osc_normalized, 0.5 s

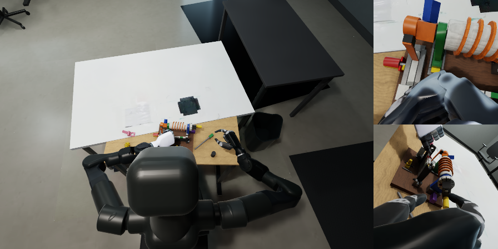R 409 -234 166, 27 91 -30, 81 -5 59, 32, tips -22 104 164, -24 156 181, -27 98 112, -46 102 113, -63 103 107. L 453 45 90, 53 3 -85, 8 -100 1, 12, tips 47 114 157, 49 152 160, 42 111 103, 62 113 95, 77 117 89. Camera -27 -37 1125, 47 -3 -88, -4 -100 2

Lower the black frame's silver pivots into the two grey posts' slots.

[0.000, 0.000, 0.000, 0.000, 0.000, 0.000, 0.02, 0.000, 0.000, 0.000, 0.000, 0.000, 0.000, 0.000, 0.000, 0.000, 0.000, 0.000, 0.000, 0.000, 0.000, 0.000, -0.116, 0.011, -0.030, -0.046, -0.500, 0.005, 1.00, 0.000, 0.000, 0.000, 0.000, 0.000, 0.000, 0.000, 0.000, 0.000, 0.000, 0.000, 0.000, 0.000, 0.000, 0.000]
